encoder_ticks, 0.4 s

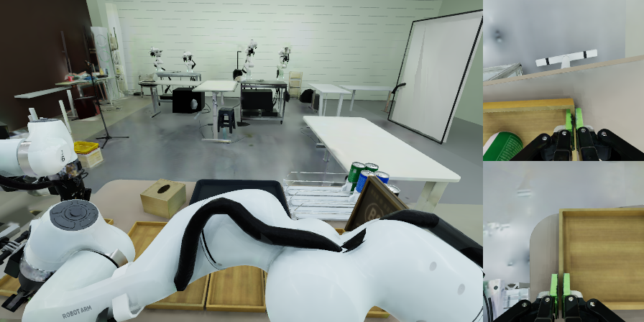R joints 58 65 26 -56 -26 154 0, 240 482 26, 6 61 -79, 99 -10 0, 6. L joints 12 8 3 -129 -2 138 -68, 520 548 21, 0 0 -100, 100 -10 0, 6. Camera -85 -19 558, 90 1 -44, 2 -100 2
2712,2783,2342,1408,1751,3798,2048,6,2179,2142,2086,580,2023,3621,1269,6

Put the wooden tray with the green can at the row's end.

2709,2759,2348,1407,1760,3776,2044,0,2179,2112,2087,590,2027,3580,1267,0
